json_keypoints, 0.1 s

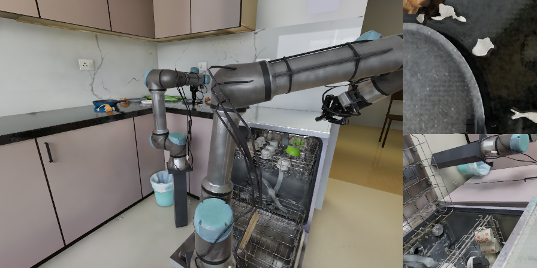R 487 -237 941, -14 76 -63, -11 62 77, 0. L 235 941 861, 4 42 -91, -8 -90 -42, 12. Camera -158 -838 1115, 24 92 -30, 97 -26 0
{"right": {"points": [503.5, -328.1, 1017.1, 488.2, -243.1, 933.2, 486.0, -230.6, 948.7]}, "left": {"points": [231.0, 891.1, 970.0, 234.1, 926.8, 854.3, 236.6, 955.6, 867.7]}}

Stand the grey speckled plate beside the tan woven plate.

{"right": {"points": [503.4, -328.2, 1016.8, 488.2, -243.1, 933.0, 486.0, -230.6, 948.5]}, "left": {"points": [230.9, 891.0, 997.7, 234.6, 932.2, 884.6, 236.1, 950.3, 893.0]}}
